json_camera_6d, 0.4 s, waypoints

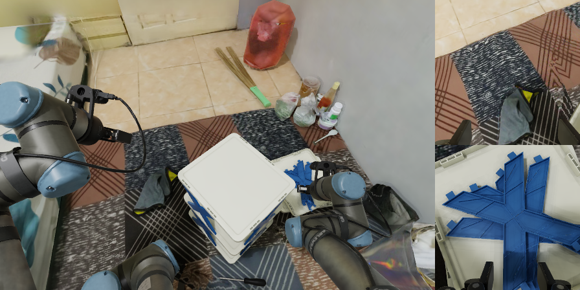R 363 184 907, 4 23 97, 100 8 -6, 48. L -300 -20 667, 10 13 99, 98 15 -12, 87. Camera 943, 0 -58 -81
{"right": {"position": [0.363, 0.184, 0.907], "rotation": [0.089, -0.970, 0.228, 0.995, 0.078, -0.056], "gripper": 0.048}, "left": {"position": [-0.300, -0.020, 0.667], "rotation": [0.162, -0.980, 0.115, 0.982, 0.148, -0.120], "gripper": 0.087}}

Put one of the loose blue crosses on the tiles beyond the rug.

{"right": {"position": [0.364, 0.206, 0.938], "rotation": [0.097, -0.967, 0.236, 0.995, 0.085, -0.059], "gripper": 0.048}, "left": {"position": [-0.300, -0.020, 0.667], "rotation": [0.162, -0.980, 0.115, 0.982, 0.148, -0.120], "gripper": 0.087}}
